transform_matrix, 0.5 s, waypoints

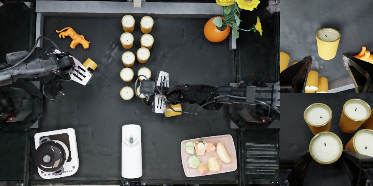R 52 -33 30, 8 62 -78, 99 -13 0, 49. L 139 201 83, 14 -15 -98, 59 81 -4, 54. Camera -9 6 856, 7 -3 -100, 0 -100 3
right matrix: 0.102 0.992 0.077 0.052 0.777 -0.128 0.617 -0.033 0.622 -0.004 -0.783 0.030; gripper: 0.049
left matrix: -0.798 0.586 0.142 0.139 0.568 0.809 -0.149 0.201 -0.202 -0.038 -0.979 0.083; gripper: 0.054

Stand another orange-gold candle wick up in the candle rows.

right matrix: 0.113 0.990 0.088 0.053 0.773 -0.143 0.618 -0.035 0.624 -0.002 -0.781 0.029; gripper: 0.007
left matrix: -0.772 0.621 0.135 0.145 0.611 0.784 -0.112 0.198 -0.176 -0.004 -0.984 0.082; gripper: 0.055
